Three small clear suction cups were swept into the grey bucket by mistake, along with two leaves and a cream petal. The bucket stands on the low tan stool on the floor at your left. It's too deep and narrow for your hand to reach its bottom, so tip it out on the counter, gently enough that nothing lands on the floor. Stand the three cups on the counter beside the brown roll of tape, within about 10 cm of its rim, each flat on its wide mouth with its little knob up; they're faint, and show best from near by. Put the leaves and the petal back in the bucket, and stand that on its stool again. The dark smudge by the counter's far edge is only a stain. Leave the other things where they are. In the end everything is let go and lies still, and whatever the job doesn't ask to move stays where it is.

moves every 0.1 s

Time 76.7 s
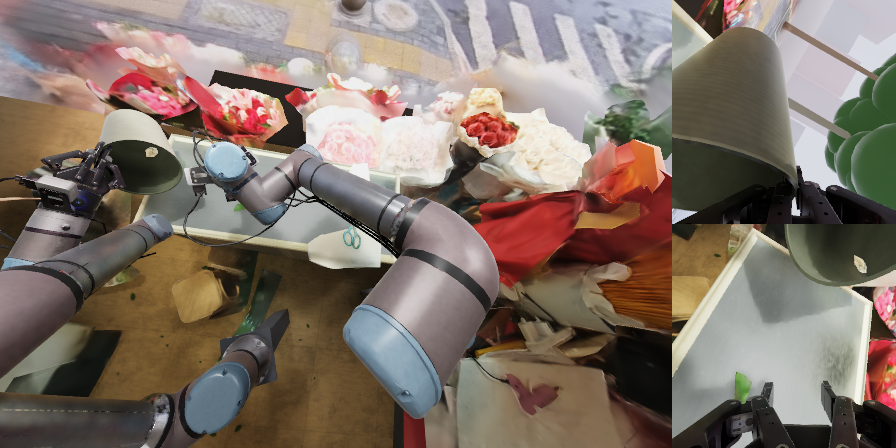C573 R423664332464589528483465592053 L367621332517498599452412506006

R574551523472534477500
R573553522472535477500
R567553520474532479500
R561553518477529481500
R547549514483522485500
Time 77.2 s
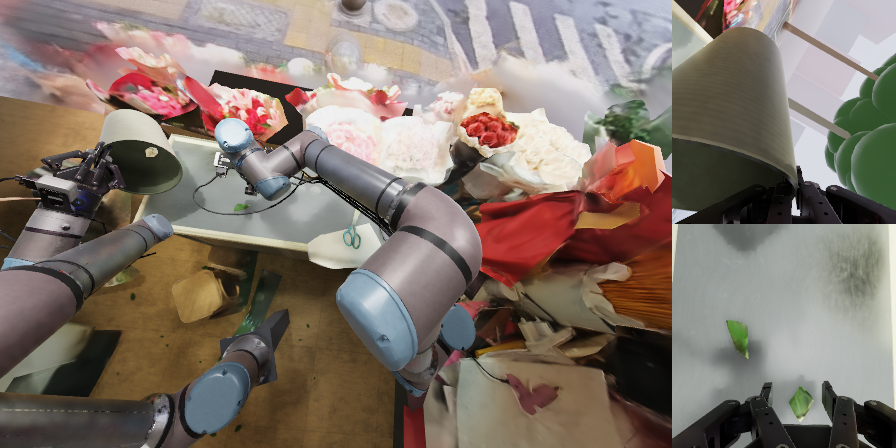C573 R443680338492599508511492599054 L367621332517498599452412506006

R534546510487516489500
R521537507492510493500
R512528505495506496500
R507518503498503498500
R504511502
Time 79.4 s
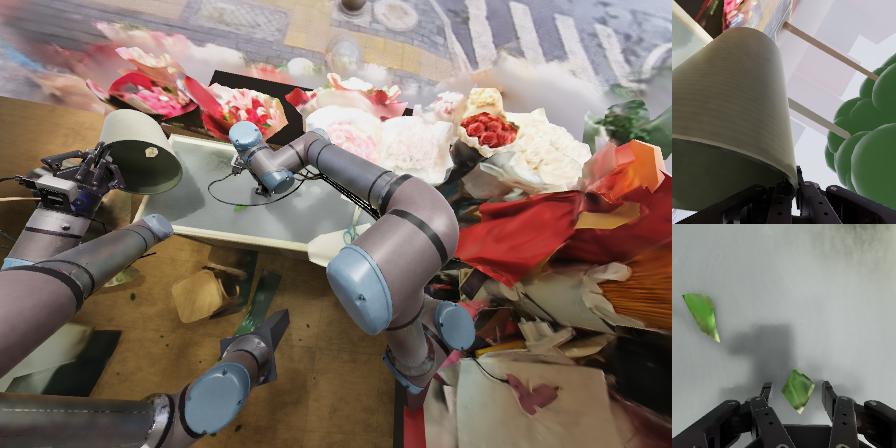C573 R451693340500600500522500597054 L367621332517498599452412506006

R500504500
R500504500
R501504501
R501504501
R501504501
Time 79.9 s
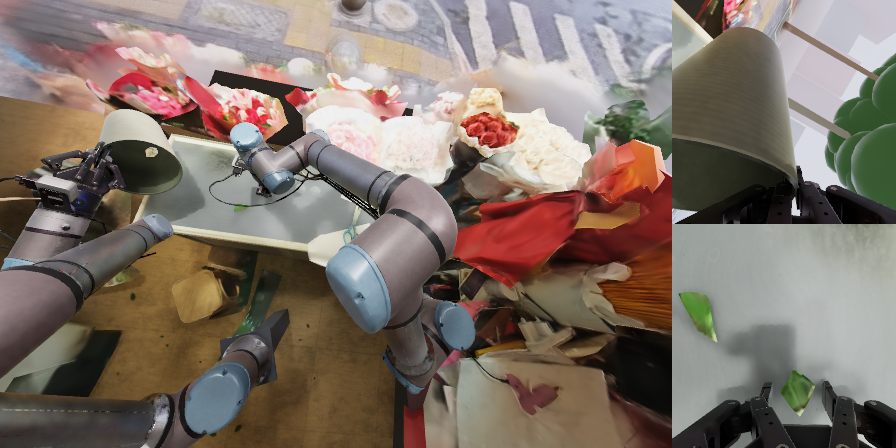C573 R451694340500600500522500597054 L367621332517498599452412506006

R500503500
R500503500
R500503500
R500503500
R500503500
R500504500
R500500500
hold
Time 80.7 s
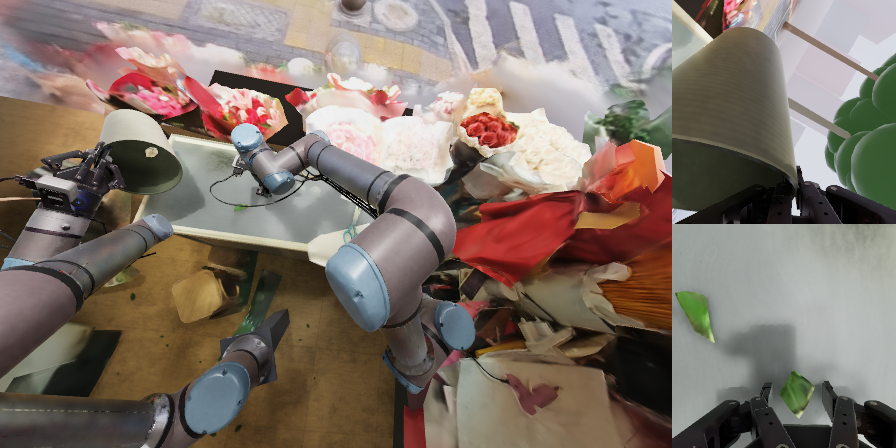C573 R451695341500600500522500597055 L367621332517498599452412506006

R500499500
R500498499
R500497499
R500497499
R500496500
R500494500
R500494500500500500483
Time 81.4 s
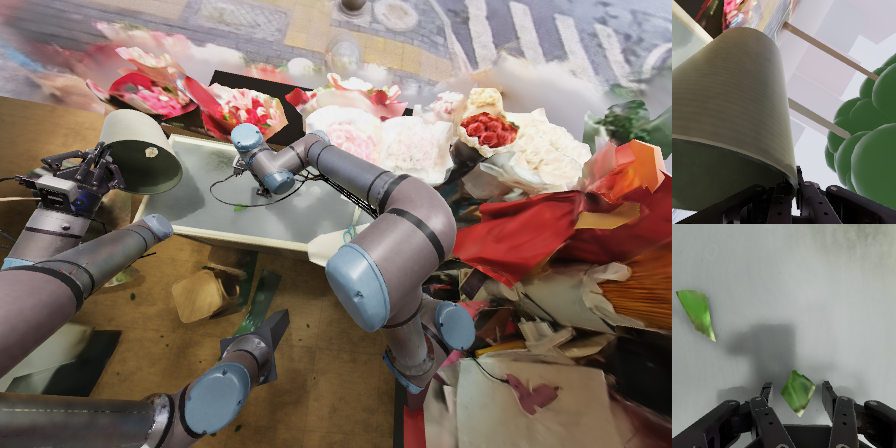C573 R451695340500600500522500597055 L367621332517498599452412506006

R499494500500500500483
R499494501501500501460
R499495501501500501460
R499496501501500501463
R499497501500500500468
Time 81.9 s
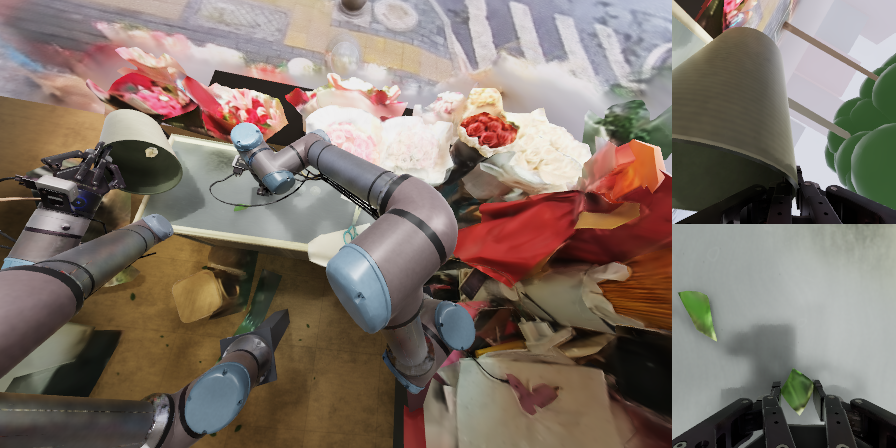C573 R451694340500600500522500597036 L367621332517498599452412506006

R499482500500500500469
R499468500500500500469
R499469500500500500469
R499475500
R500485500
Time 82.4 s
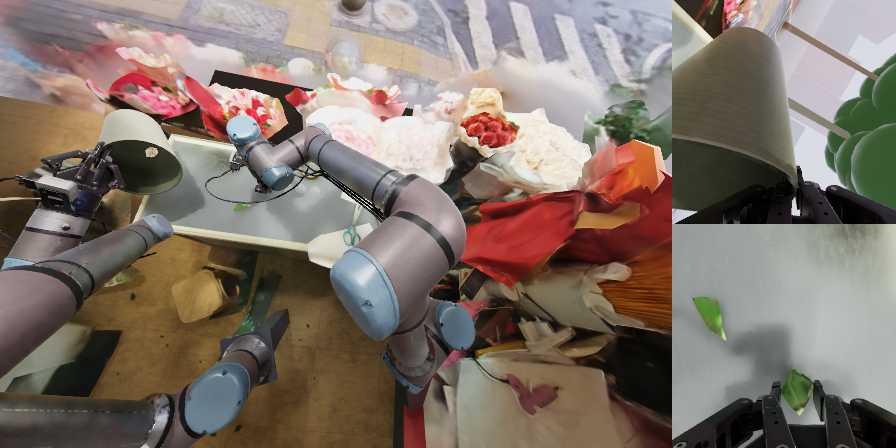C573 R451688340500600500522500597036 L367621332517498599452412506006

R500492500
R499496500
R499498500
hold
hold
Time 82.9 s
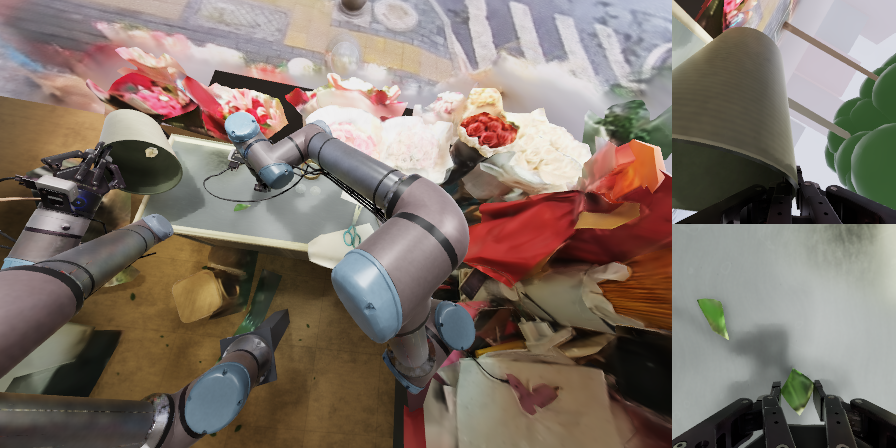C573 R451686340500600500522500597036 L367621332517498599452412506006

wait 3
R499497500502498502490
R498492500504497503490
R488481496510493507490
R478469492515491510490
R459457485521487514490
R443448480525485517490
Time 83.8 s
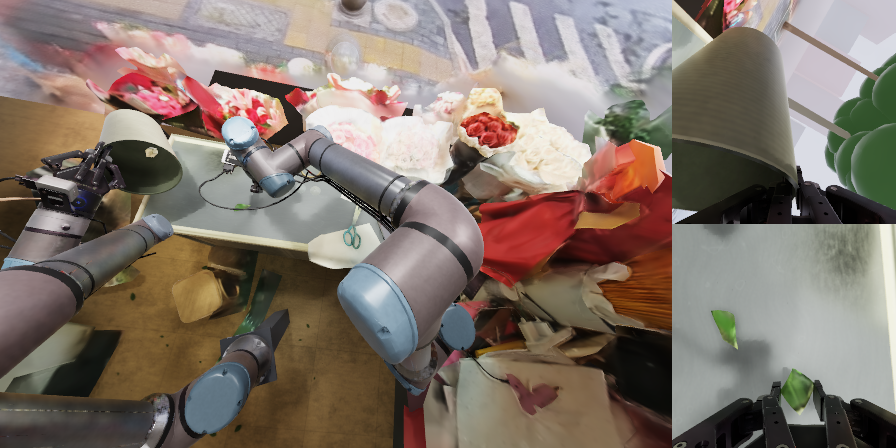C573 R445679339492599512516490598036 L367621332517498599452412506006

R429442474527483519490
R420438470528482519490
R414436468529482520490
R411435466529482520490
R410435466530482520490
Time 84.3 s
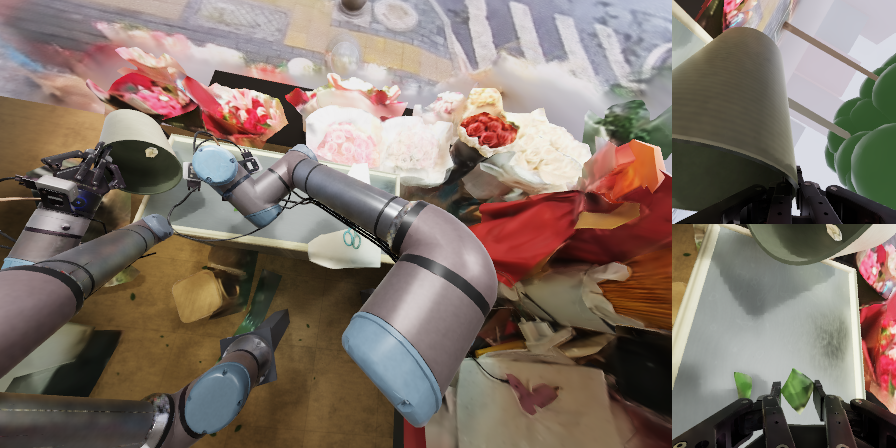C573 R421661331468588536503463593036 L367621332517498599452412506006

R410435465530482520490
R410440469530482520490
R410445472530482520490
R415461484528483519490
R420475495525485517490
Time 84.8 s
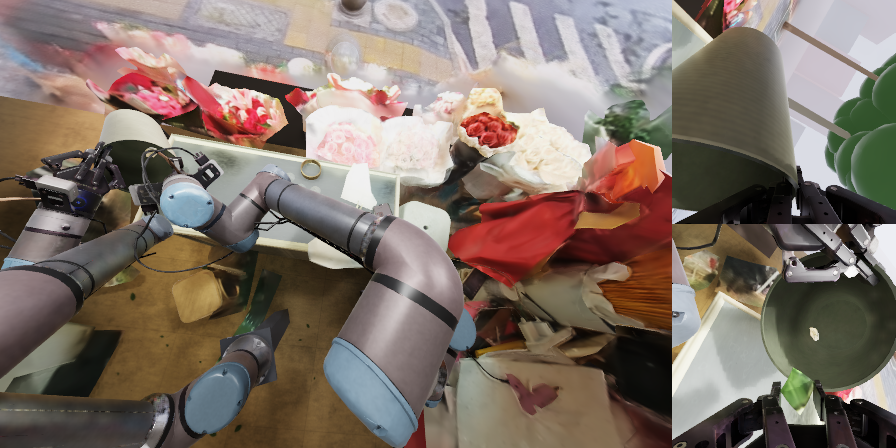C573 R394644323443565551497436577036 L367621332517498599452412506006

R430496510520488514490
R438511521515491510490
R448521526509494506490
R455525528505497503490
R466523523503498502490
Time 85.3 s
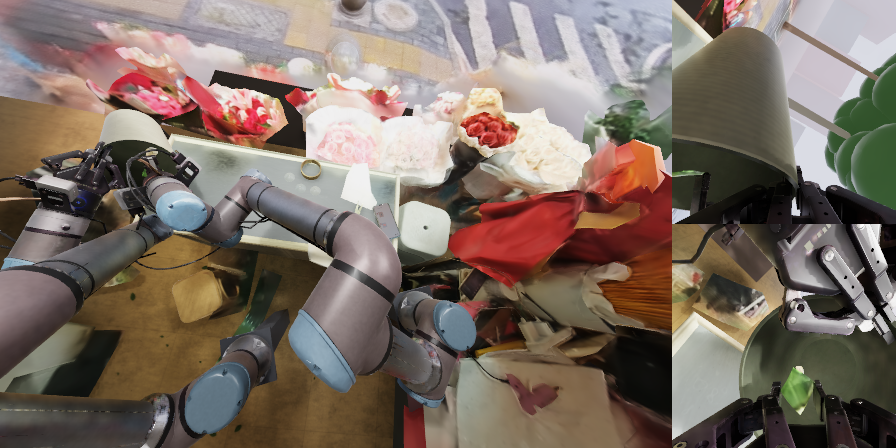C573 R376646328433550554498425567036 L367621332517498599452412506006

R475519520
R485514514501500500516
R492509509500500500516
R496506505500500500516
R499504503500500500516
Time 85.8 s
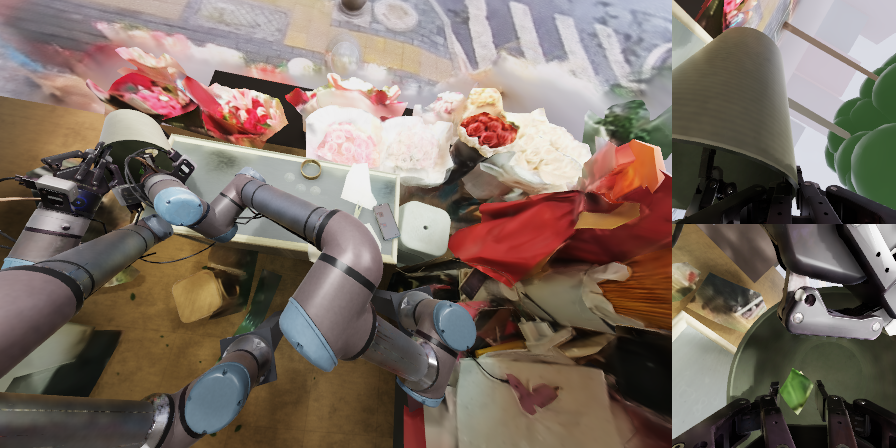C573 R371649331432549554498425566046 L367621332517498599452412506006

R500503502500500500512
R500502502
R500501502
hold
hold
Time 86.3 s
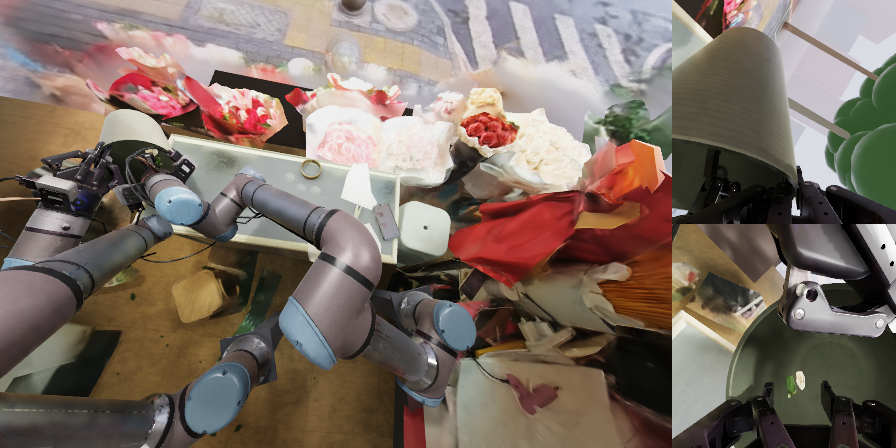C573 R371649332432549554498425566052 L367621332517498599452412506006

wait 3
R505497496
R509494493
R521485483499501499500
R532475474498501499500
R545474467494503495500
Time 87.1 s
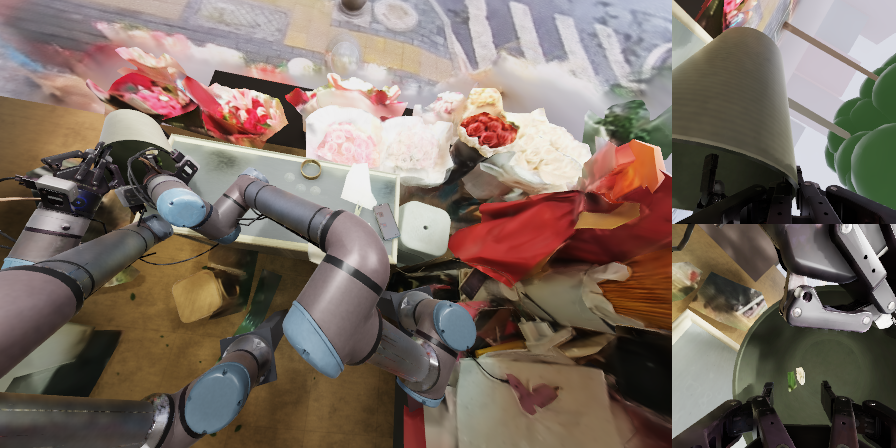C573 R375647329433550554498425566052 L367621332517498599452412506006

R555475461489505492500
R562493465482508485500
R565511471476510480500
R566534480472511475500
R567552489469512472500
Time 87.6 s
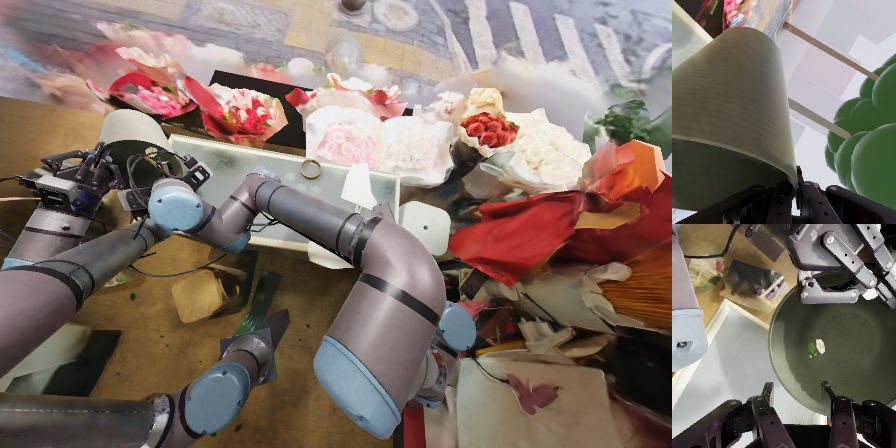C573 R392647320447570547492440580052 L367621332517498599452412506006

R567565495467512470500
R567572498466512469500
R566574500466512469500
R565574500466512469500
R559575500468511471500
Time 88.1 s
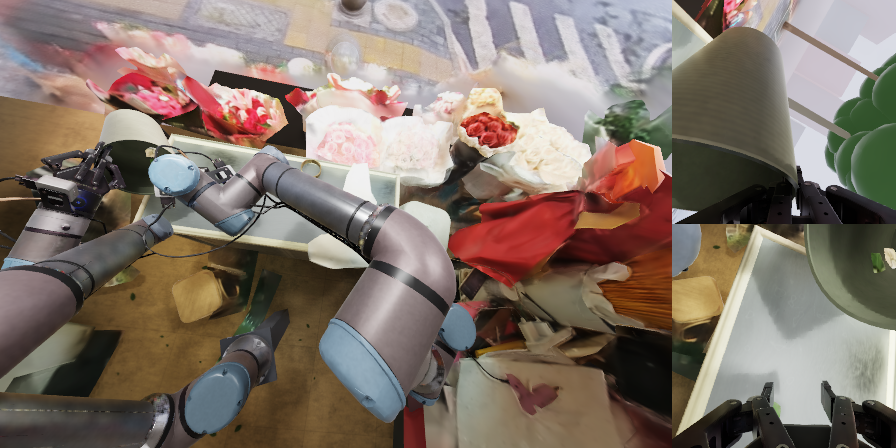C573 R412669320478595523489475596052 L367621332517498599452412506006

R552573500471510474500
R540564500478507481500
R529556500484505486500
R518542500490503491500
R510531500495502495500
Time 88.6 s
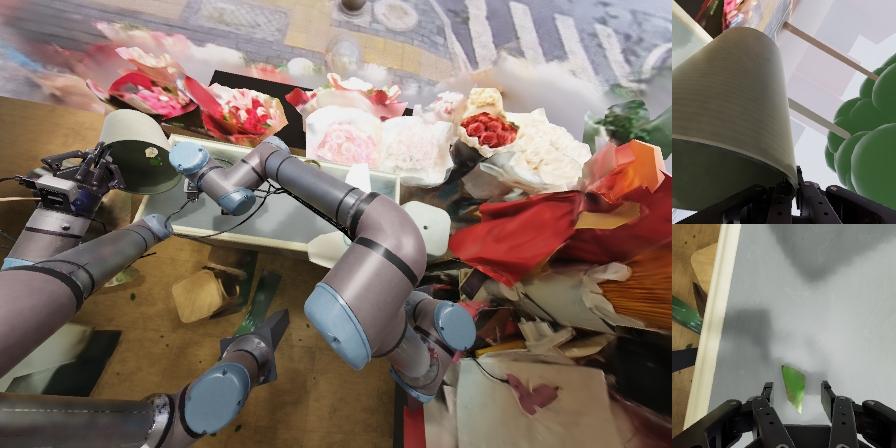C573 R423687320498600502494498600052 L367621332517498599452412506006

R505520500497501497500
R502511500
R501506500
R501503500
hold
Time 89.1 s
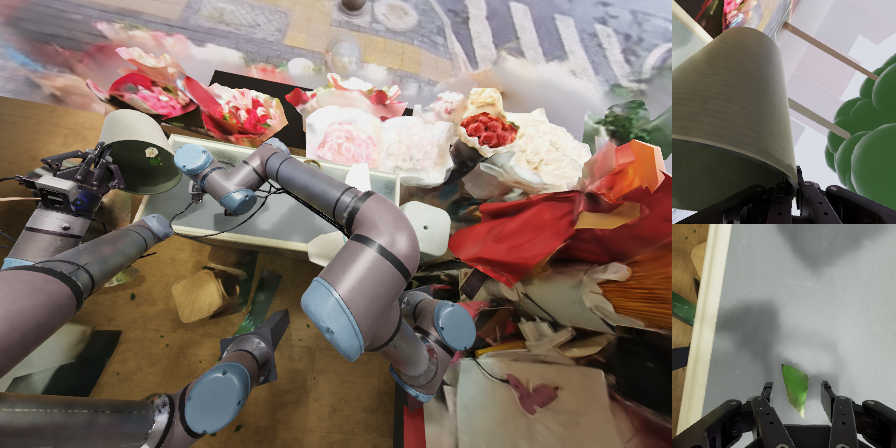C573 R424691320500600500494500600052 L367621332517498599452412506006

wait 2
R500501499
R500502499
R500503499
R500504499
R500504499
R499504499
R499504499
R499505499
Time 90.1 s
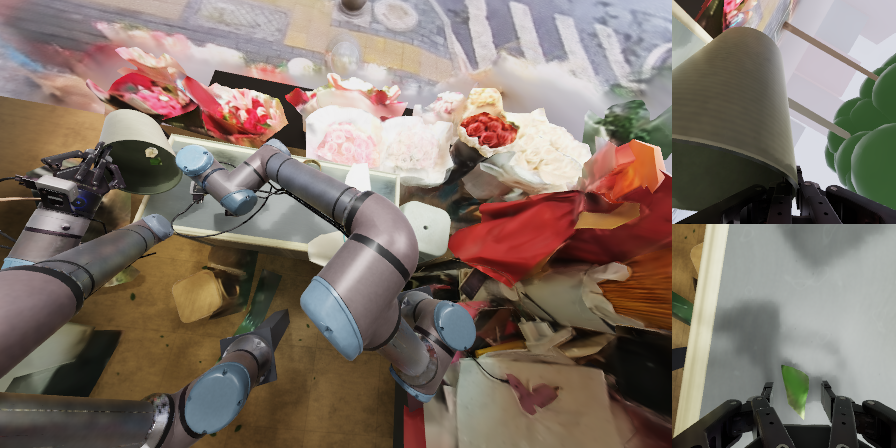C573 R424693320500600500494500600052 L367621332517498599452412506006

R499505499
R500505499
R500504499
R500504499
R499503499
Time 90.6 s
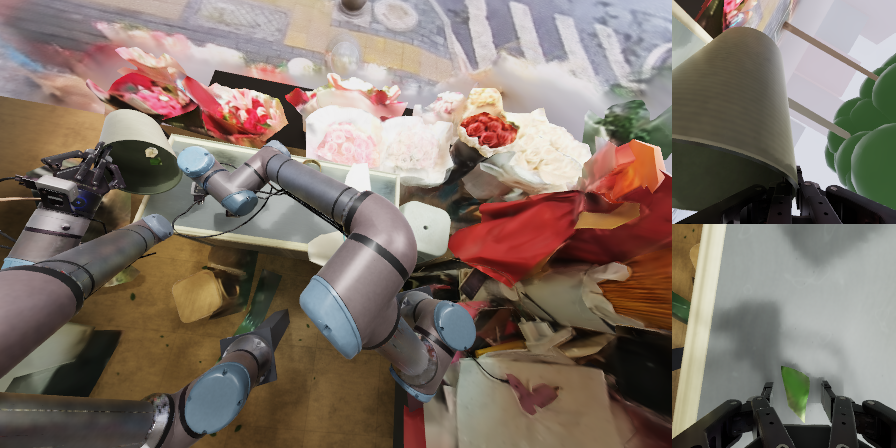C573 R424694320500600500494500600052 L367621332517498599452412506006

R499504499
R499504499
R499503499
R499503499
R500504499
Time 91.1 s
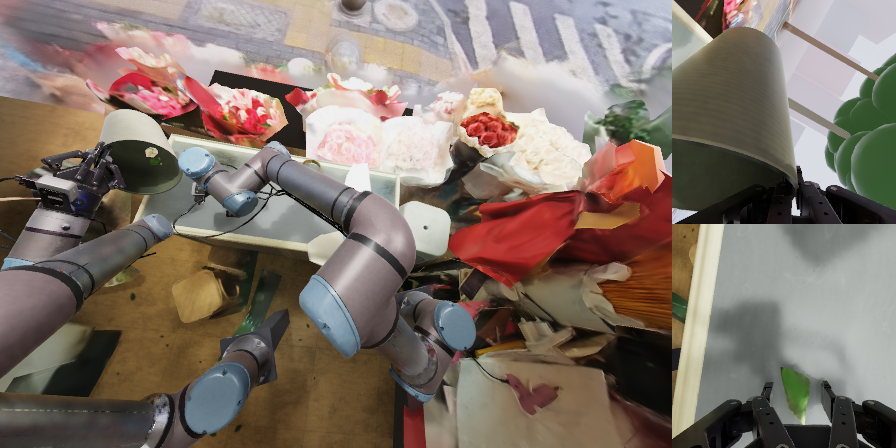C573 R424695320500600500494500600052 L367621332517498599452412506006

R500503499
R500504499
R500500500
hold
R500499500
R501498500
R501497499
R501496500
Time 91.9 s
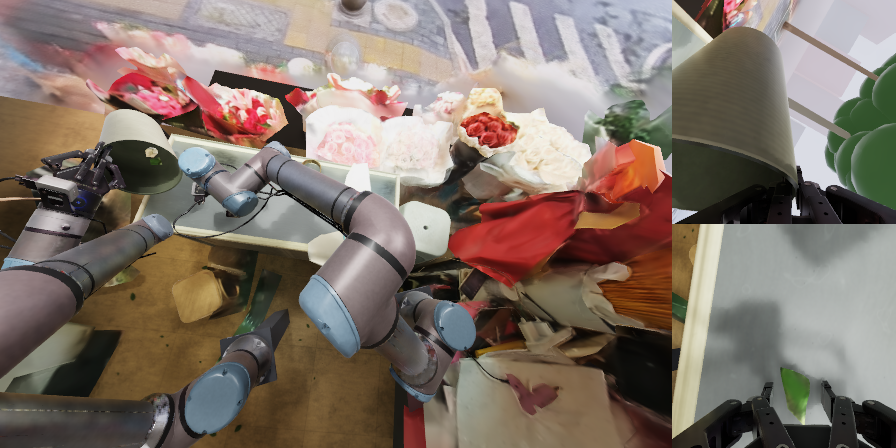C573 R424695320500600500494500600052 L367621332517498599452412506006

R500495500
R500495500
R499495501
R499494501501500501494
R499492501501500501494
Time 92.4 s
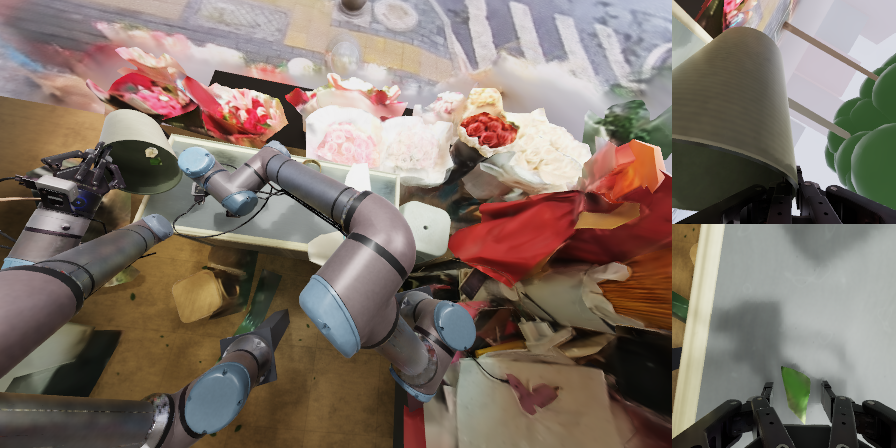C573 R424694320500600500494500600052 L367621332517498599452412506006

R499493501501500501477
R500495501500500500477
R500498500500500500460
R500500500500500500460
R500499500500500500472
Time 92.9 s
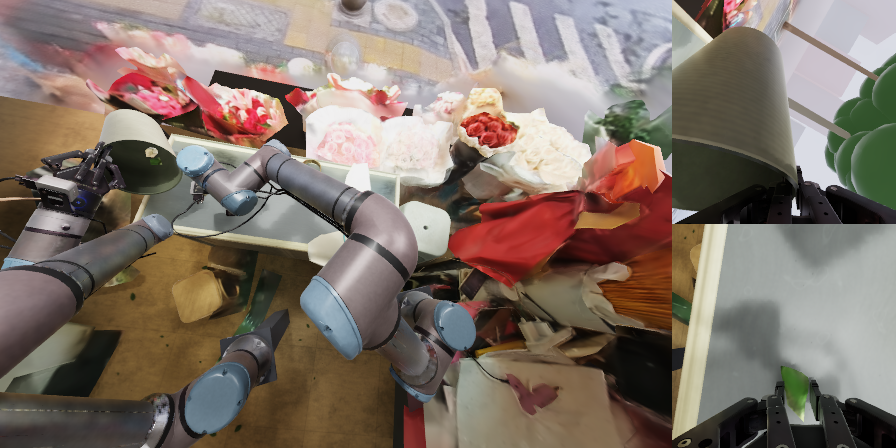C573 R424693320500600500494500600022 L367621332517498599452412506006

R500500500500500500476
R500485500500500500489
R500470500
R500470500
R500476500
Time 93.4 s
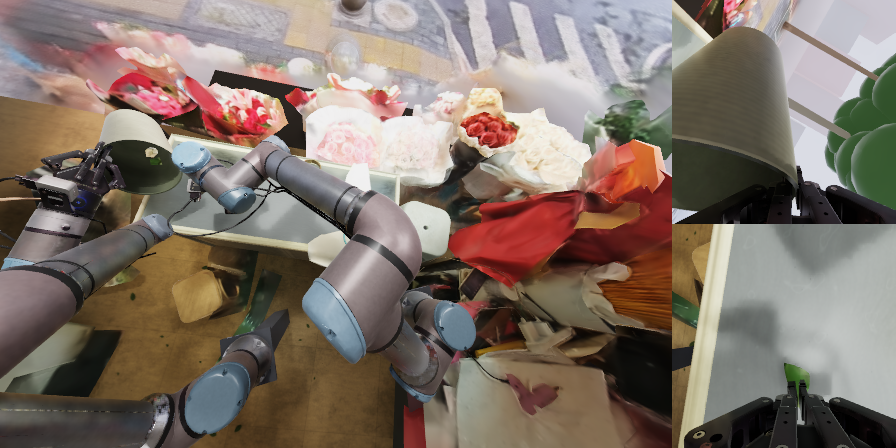C573 R424688320500600500494500600005 L367621332517498599452412506006

R500485500
R500492500
R500496500
hold
hold
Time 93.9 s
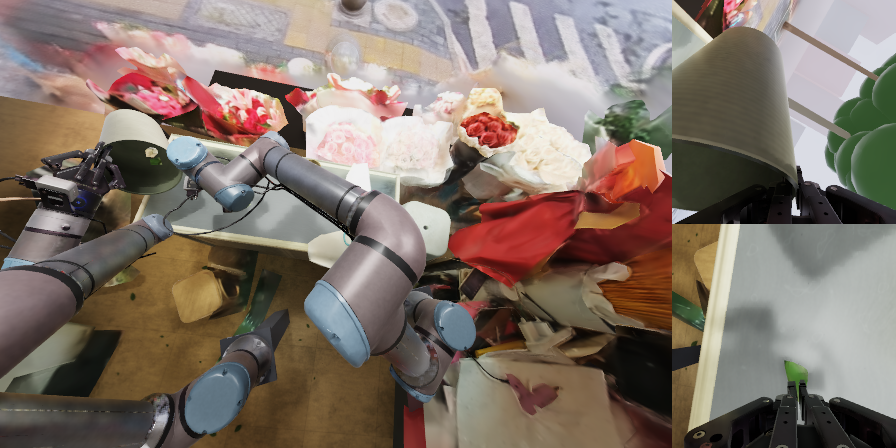C573 R424685320500600500494500600005 L367621332517498599452412506006

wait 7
R501502500
R501502499
hold
hold
hold
hold
hold
hold
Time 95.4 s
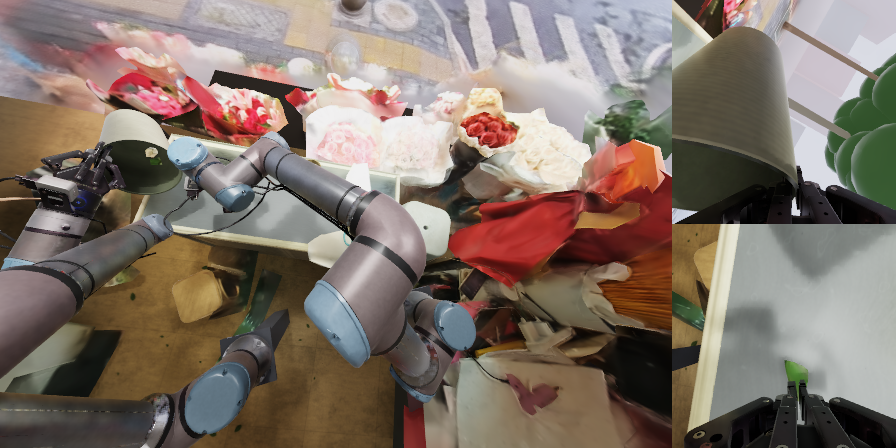C573 R424685320500600500494500600005 L367621332517498599452412506006

R499501500500499500540
R499502501500498500540
R499503501500497500540
R499503501500496500540
R499502501500496500527
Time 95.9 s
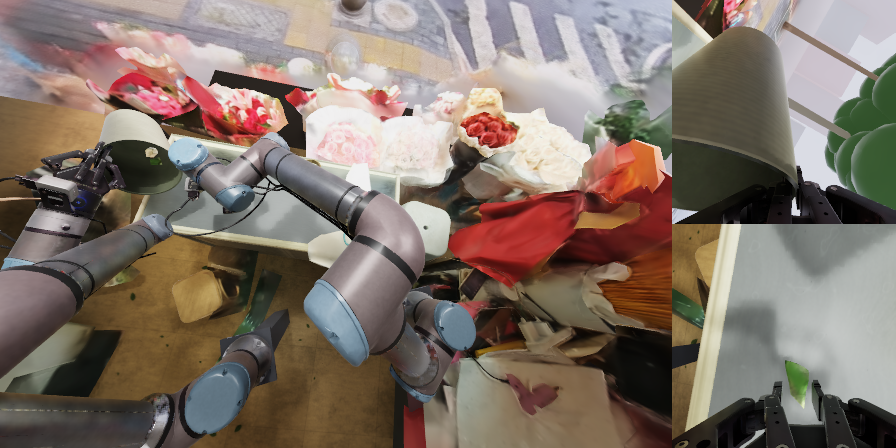C573 R424686320500600500492500600039 L367621332517498599452412506006

R499502501500496500512
R500503501500496500500
R500503501500496500500
R500503501500495500500
R500503501500495500500
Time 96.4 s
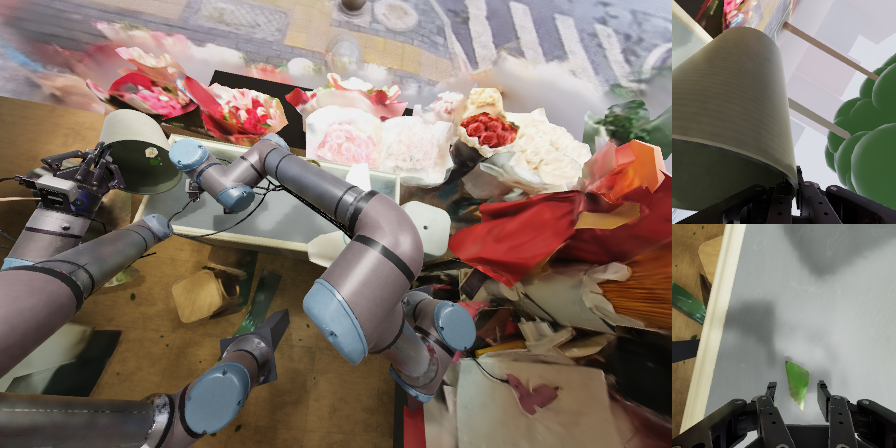C573 R424687320500600500488500599045 L367621332517498599452412506006

R500504501500495500500
R500504501500496500500
R500504501500496500500
R500504501500496500500
R500504501500496500500
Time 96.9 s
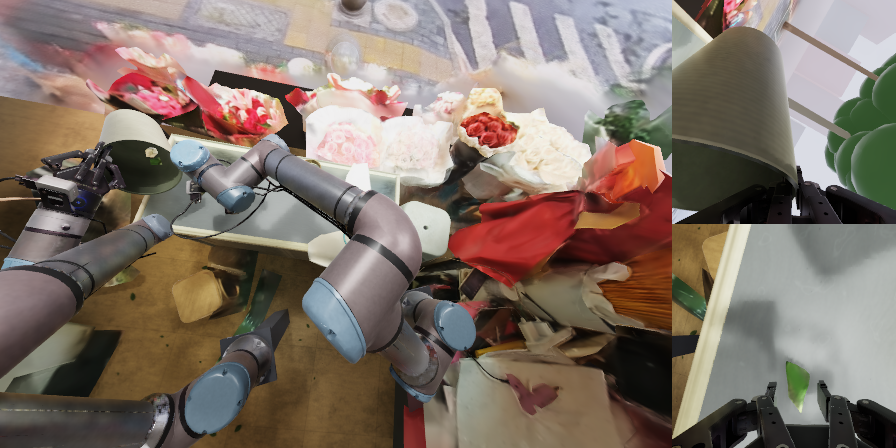C573 R424688320500600500483500599045 L367621332517498599452412506006

R501504501500496500500
R501504501500496500500
R501504501500496500500
R501504501500495500500
R500504501500495500500
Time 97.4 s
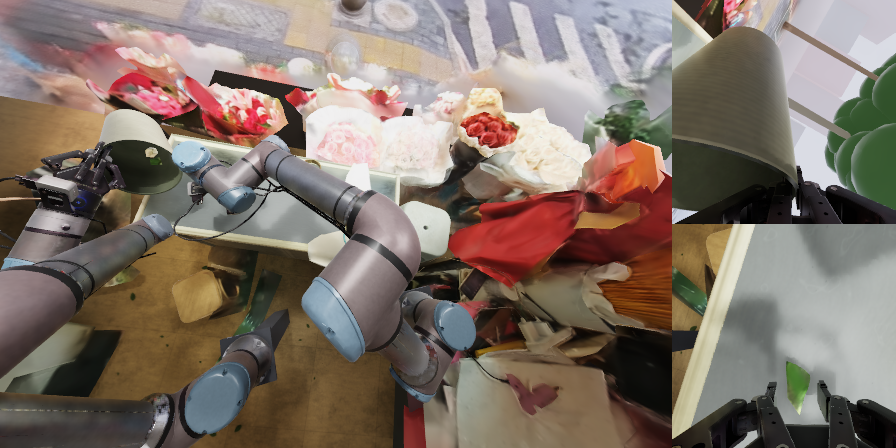C573 R424689320500600500479500598045 L367621332517498599452412506006

R500504501500495500500
R500504501500496500500
R500504501500496500500
R500504501500496500500
R501504501500497500500
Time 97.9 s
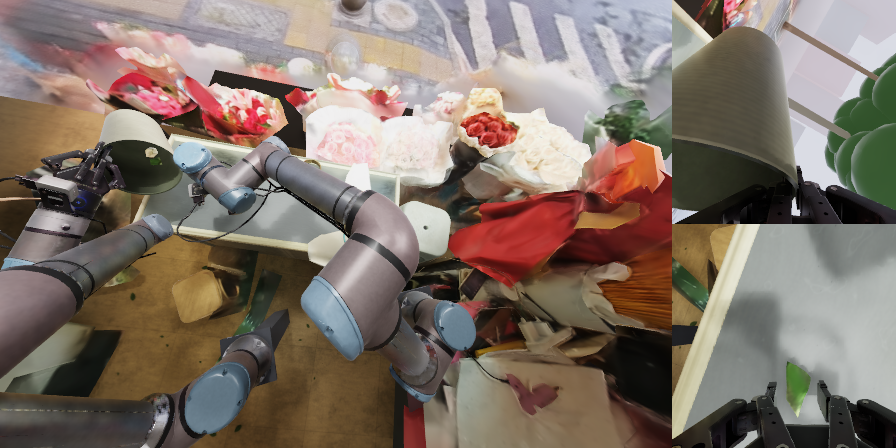C573 R424691321500600500474500597045 L367621332517498599452412506006

R501504501
R501505501
R500505501
R500505501
R500504501
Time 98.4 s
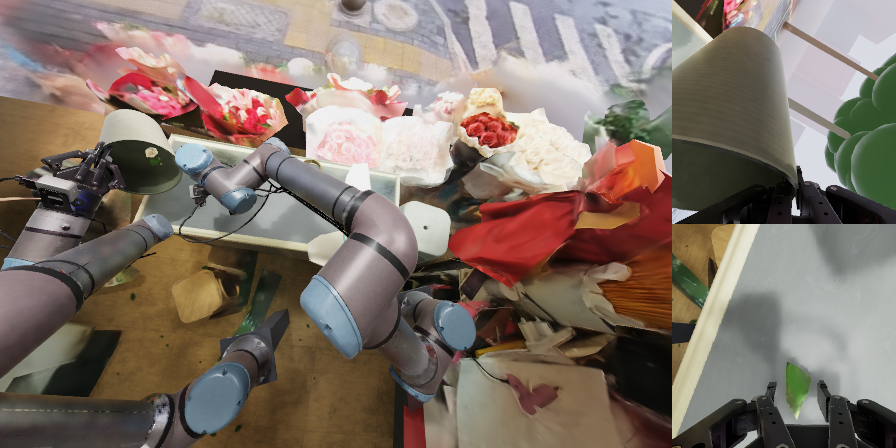C573 R424692321500600500473500596045 L367621332517498599452412506006

R500504501
R501504501
R501504501
R501504501
R500504501
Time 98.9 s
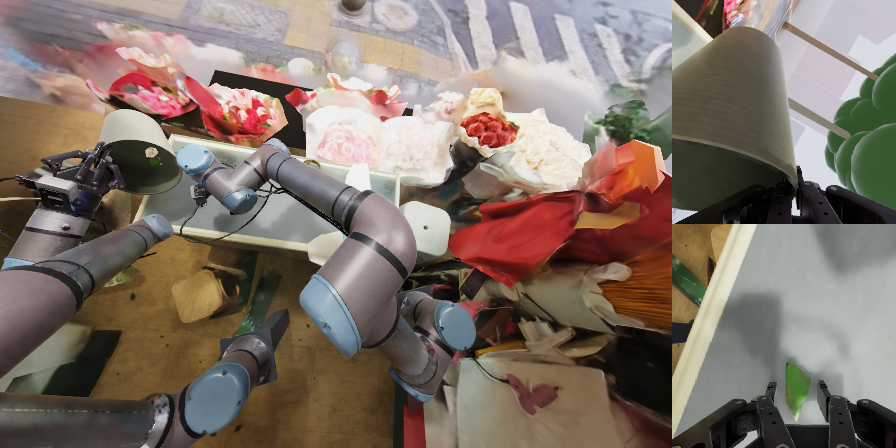C573 R424693321500600500472500596045 L367621332517498599452412506006

R500503501
R500503500
R500503500
R500503500
R500503500
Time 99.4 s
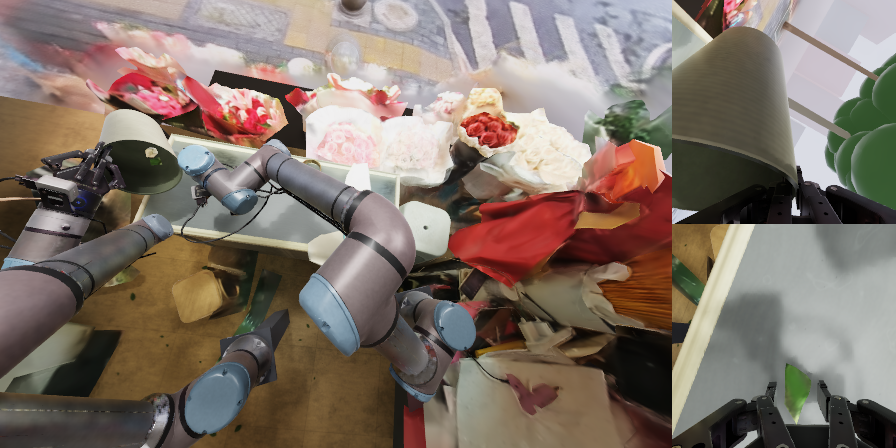C573 R424694321500600500472500596045 L367621332517498599452412506006

R500503500
R500502500
R500502500
R501502500
R501503500
R500500500
hold
R500499500
R501498500
R501497500
R500496500
R500495500
R499495500
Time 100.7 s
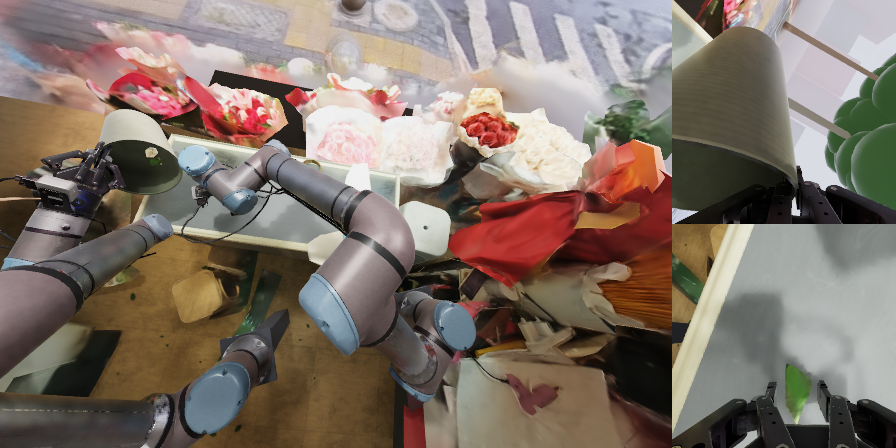C573 R424694321500600500472500596045 L367621332517498599452412506006

R499495501
R499495501
R499495501
R499496501
R499496501
R499496501
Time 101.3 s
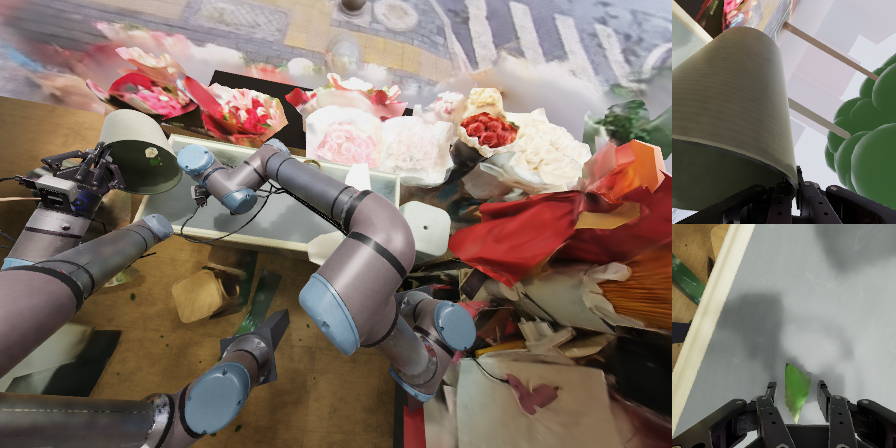C573 R424694321500600500473500596045 L367621332517498599452412506006

R499498500
R500499500
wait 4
R500502500
R501503500
R501504500
R501504500
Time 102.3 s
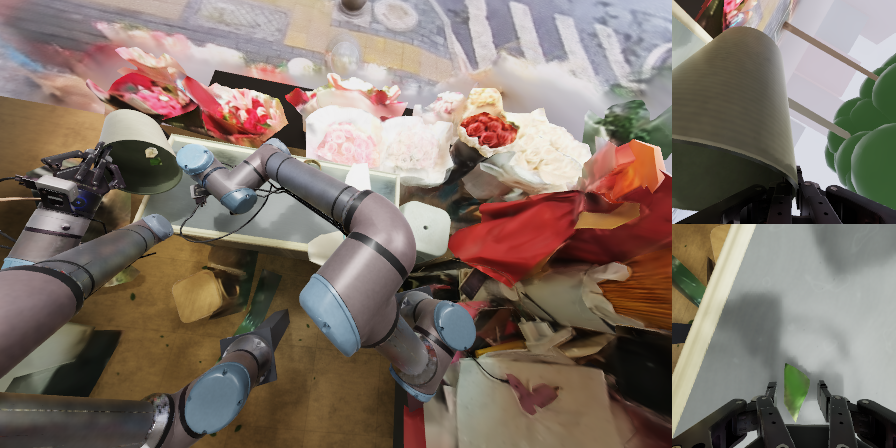C573 R424693321500600500473500596045 L367621332517498599452412506006

R501504500500500500488
R501503500500500500488
R501503500500500500475
R500503500500500500475
R500502500500500500470
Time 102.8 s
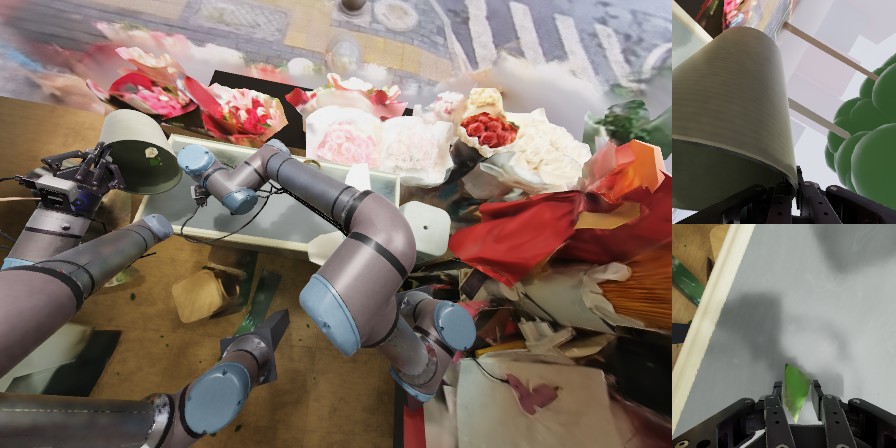C573 R424694321500600500473500596028 L367621332517498599452412506006

R500501500500500500472
R500501500500500500483
R501501500500500500485
R501501500500500500488
R501501500500500500488
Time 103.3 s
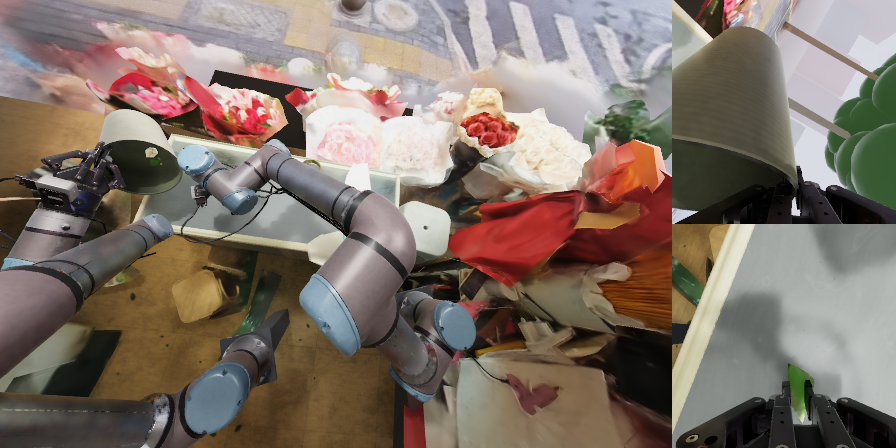C573 R424694321500600500473500596017 L367621332517498599452412506006

R501501500500500500488
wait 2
R500496500
R500491499
R500484499
R500476499
R499474500
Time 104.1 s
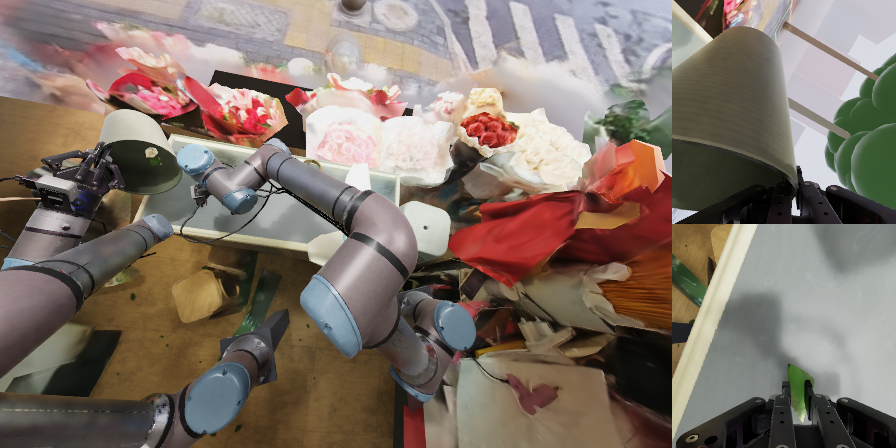C573 R424692321500600500473500596017 L367621332517498599452412506006

R499475501
R499481501
R499486501
R499491501
R499493501
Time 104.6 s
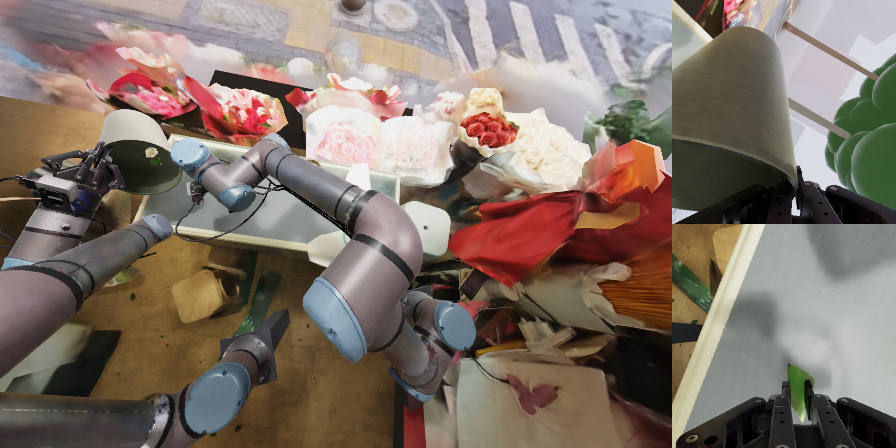C573 R424688321500600500473500596017 L367621332517498599452412506006

R499495500
R499497500
hold
hold
hold
